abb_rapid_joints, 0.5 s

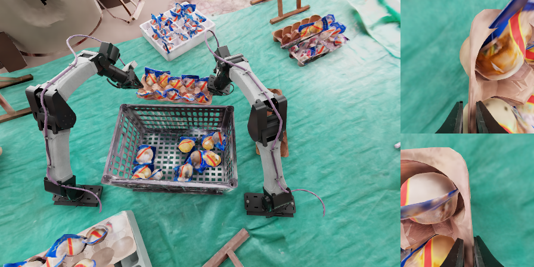R joints 22 140 129 -64 -16 30, 480 -155 97, 13 34 -93, -8 -93 -36, 8. L joints -12 141 127 -59 31 -13, 509 204 97, 13 -55 -82, -9 -83 54, 10. Camera -21 -138 788, 38 4 -92, 5 -100 -2
T_ROB_R: MoveAbsJ [22.2,140.0,129.2,-64.0,-15.6,30.4], vmax, fine, tool0;
T_ROB_R: g_MoveTo 8.2;
T_ROB_L: MoveAbsJ [-11.9,141.0,126.8,-59.4,30.8,-13.5], vmax, fine, tool0;
T_ROB_L: g_MoveTo 10.3;

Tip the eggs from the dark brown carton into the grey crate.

T_ROB_R: MoveAbsJ [22.2,141.0,129.9,-64.5,-16.3,30.2], vmax, fine, tool0;
T_ROB_R: g_MoveTo 5.6;
T_ROB_L: MoveAbsJ [-12.0,141.8,127.4,-60.0,31.3,-13.4], vmax, fine, tool0;
T_ROB_L: g_MoveTo 5.5;
